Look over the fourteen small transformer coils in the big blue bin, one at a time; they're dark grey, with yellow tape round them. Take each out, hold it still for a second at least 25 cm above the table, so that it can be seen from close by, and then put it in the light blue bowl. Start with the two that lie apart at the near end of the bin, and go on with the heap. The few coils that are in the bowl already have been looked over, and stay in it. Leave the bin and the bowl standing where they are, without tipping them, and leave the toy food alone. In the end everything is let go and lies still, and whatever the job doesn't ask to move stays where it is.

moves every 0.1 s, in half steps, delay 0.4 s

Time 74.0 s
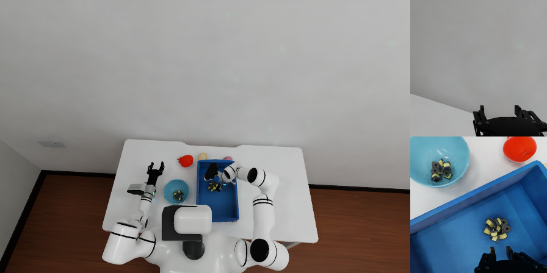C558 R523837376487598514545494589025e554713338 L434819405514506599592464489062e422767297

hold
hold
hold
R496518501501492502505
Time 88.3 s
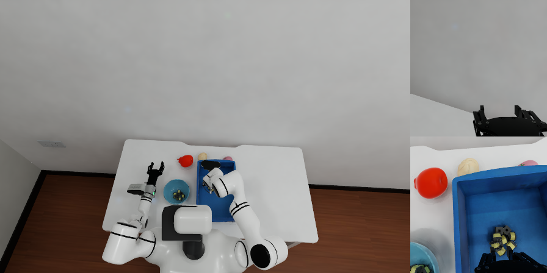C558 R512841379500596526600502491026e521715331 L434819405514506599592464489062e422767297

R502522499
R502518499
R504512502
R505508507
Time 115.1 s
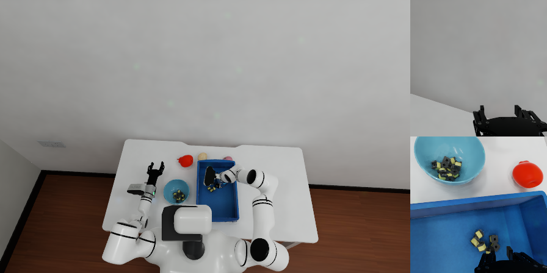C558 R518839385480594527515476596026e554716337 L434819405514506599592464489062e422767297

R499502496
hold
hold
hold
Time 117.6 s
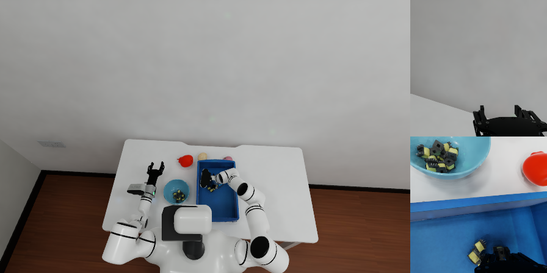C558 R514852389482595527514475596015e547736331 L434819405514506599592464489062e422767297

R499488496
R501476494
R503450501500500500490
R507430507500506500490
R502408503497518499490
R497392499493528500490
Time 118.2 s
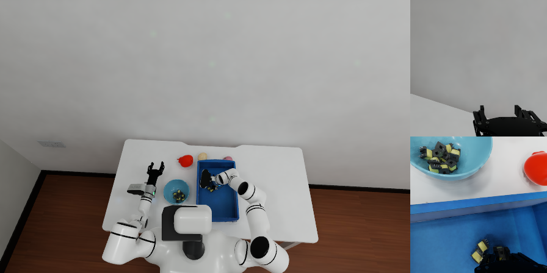C558 R514852386482595526515476596015e547733332 L434819405514506599592464489062e422767297

R488384501493528500490
R491386497493530500490
R487386492491530501490
R483386492490532500490
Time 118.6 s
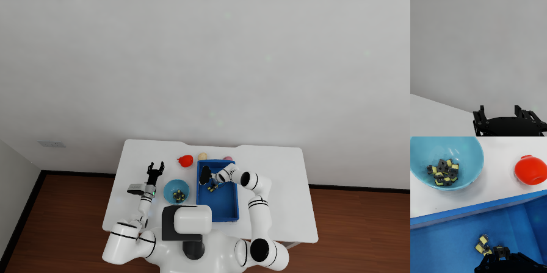C558 R514838383485596523525481595015e548717337 L434819405514506599592464489062e422767297

R477388491491534501490
R472390488491532501490
R476404490491532501490
R477420494491532501490
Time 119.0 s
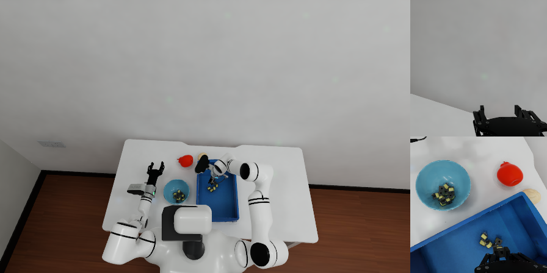C558 R512817380490598518547489588015e545696337 L434819405514506599592464489062e422767297

R481438494489530502490
R482448495492528503490
R490470500497516502490
R493488505
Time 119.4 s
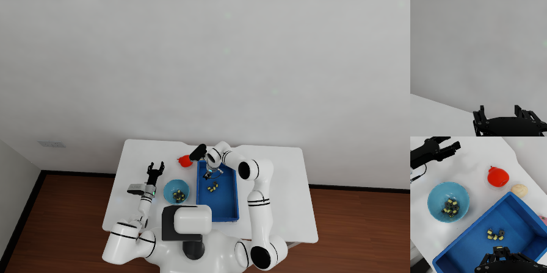C558 R508797376493599511568496573015e541683333 L434819405514506599592464489062e422767297

R498496504
R498496504
R498496504
R498498504
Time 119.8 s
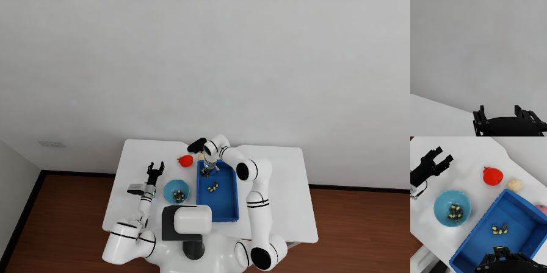C558 R506790375493600507578501562015e539680331 L434819405514506599592464489062e422767297

R499498503
hold
hold
hold
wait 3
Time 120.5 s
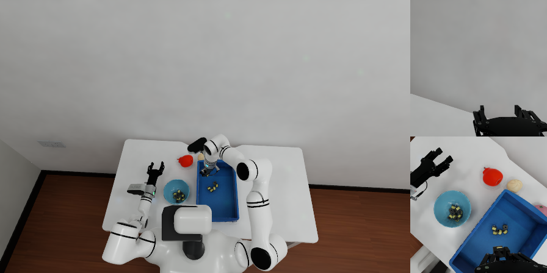C558 R506789375493600507578501562015e539680331 L434819405514506599592464489062e422767297

hold
hold
hold
hold
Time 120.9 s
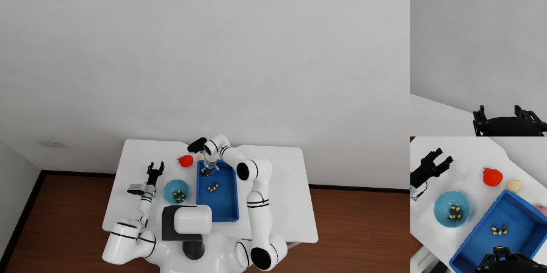C558 R506789375493599507578501562015e539680331 L434819405514506599592464489062e422767297

hold
hold
hold
R487510495503494501490
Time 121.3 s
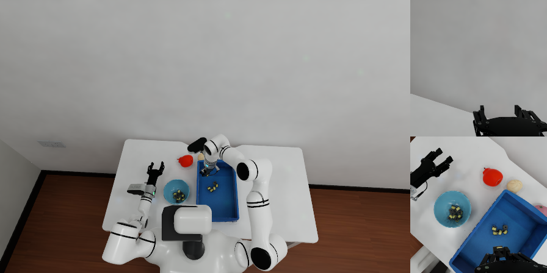C558 R506789375493599507578501562015e539680331 L434819405514506599592464489062e422767297

R473520489505490504490
R458536480505488507490
R451544478505488507490
R465534480502492503490
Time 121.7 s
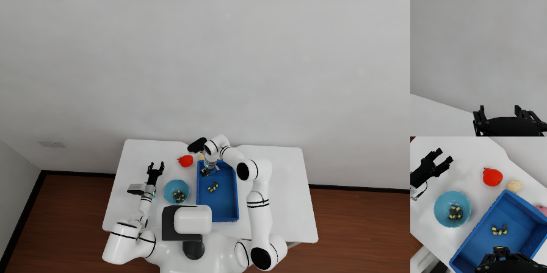C558 R505789375493599508578501563015e539680331 L434819405514506599592464489062e422767297

R465534480501492502490
R455542480505490504490
R451550475505490504490
R453552477504490502490
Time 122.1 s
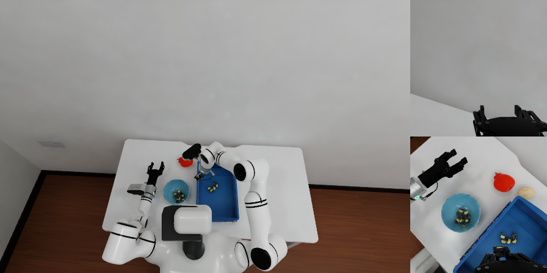C558 R497796372488599511573502568015e536682331 L434819405514506599592464489062e422767297

R451554478502490503490
R453554477502490503490
R455556477504490502490
R458558478504490502490
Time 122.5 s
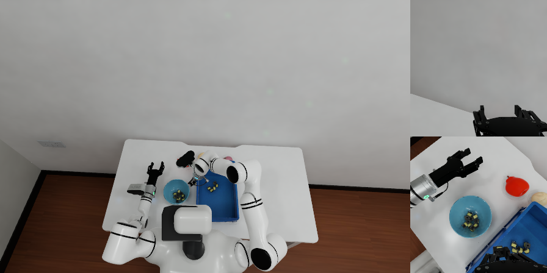C558 R488804369484598513569502572015e531686331 L434819405514506599592464489062e422767297

R458556478503490505490
R460560481503490505490
R462566480502490503490
R464564479502490503490
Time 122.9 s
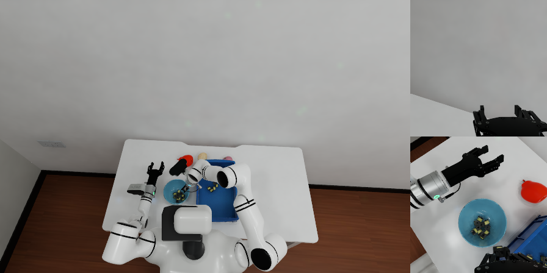C558 R478814365480597515564501577015e524694331 L434819405514506599592464489062e422767297

R470560481502490503490
R479552487505490504490
R485544489502492503490
R493526490
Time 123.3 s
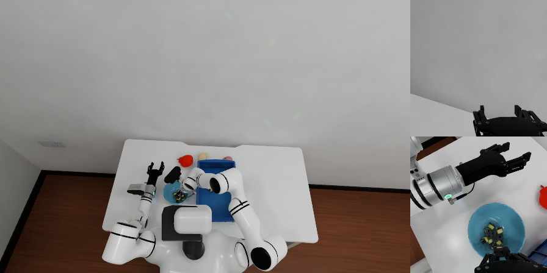C558 R469825362475595517559501581015e518704329 L434819405514506599592464489062e422767297

R495522493
R495524496
R494526492
R497522492
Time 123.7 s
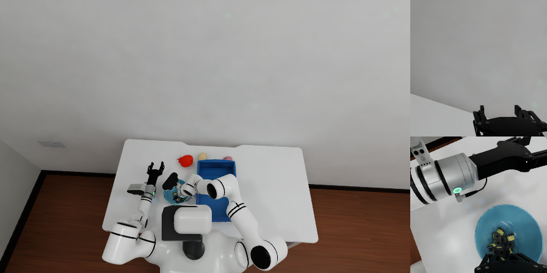C558 R464834361472594518554500584015e516713328 L434819405514506599592464489062e422767297

R499514491
R500514493
R499516496
R499520496
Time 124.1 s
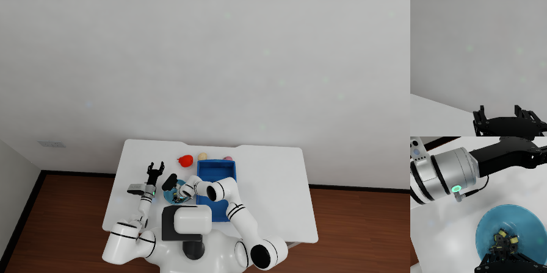C558 R463837361472594518554500584015e516718327 L434819405514506599592464489062e422767297

R498518494
R500512493500500500514
R501506494500500500507
R502502496
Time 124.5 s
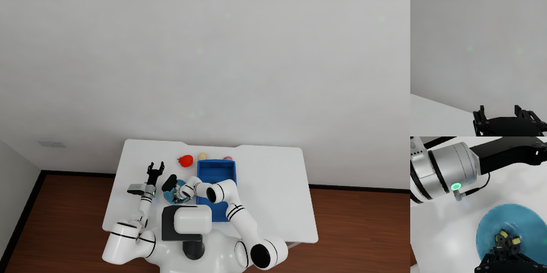C558 R463840361472594518554500584015e516720327 L434819405514506599592464489062e422767297

hold
hold
hold
hold
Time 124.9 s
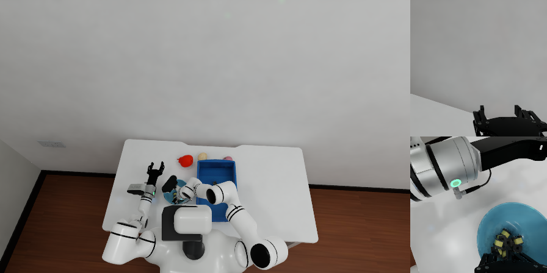C558 R463841361472594518554500584023e516722326 L434819405514506599592464489062e422767297

hold
R504484499
R512468499
R530452509
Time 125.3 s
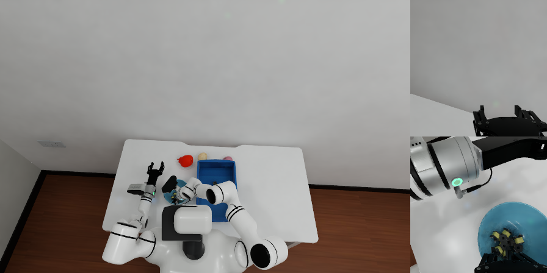C558 R463841360472594518554500584022e516721326 L434819405514506599592464489062e422767297

R547444516
R560456524502506499505
R564468529502510499505
R562476523499510498500
R563484525499512498500
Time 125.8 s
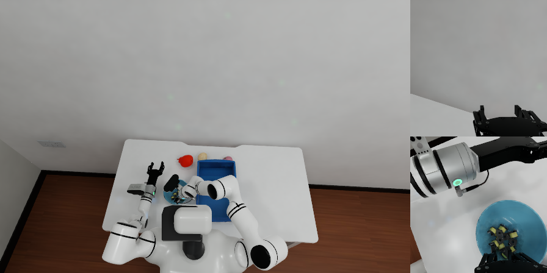C558 R467835360472594517553501585022e517713329 L434819405514506599592464489062e422767297

R569494526501512497500
R566498523501512497500
R565500524499512498500
R566504525500512500500
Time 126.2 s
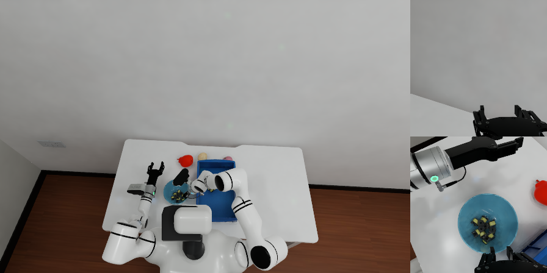C558 R481828366474595520559499581026e525704333 L434819405514506599592464489062e422767297

R567508524499512498500
R566512523499512498500
R567516527499514498500
R566518525501512497500
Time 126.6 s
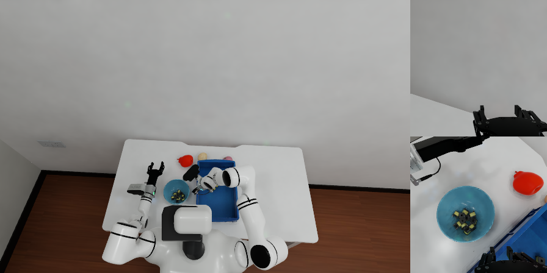C558 R493828370477595522565498576026e531702335 L434819405514506599592464489062e422767297

R560520524501512497500
R551522521499512498500
R544522518499512498500
R524514508499506498500
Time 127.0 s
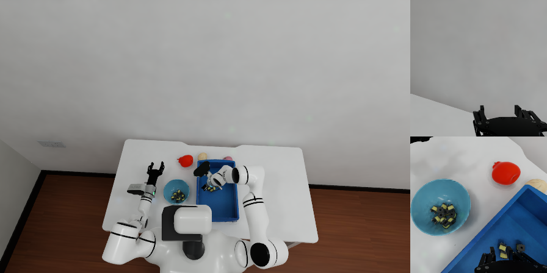C558 R506831376480595524571497571026e539704337 L434819405514506599592464489062e422767297

R518514505499506498500
R518518505499508498500
R518520502497508499500
R514518500497506499500
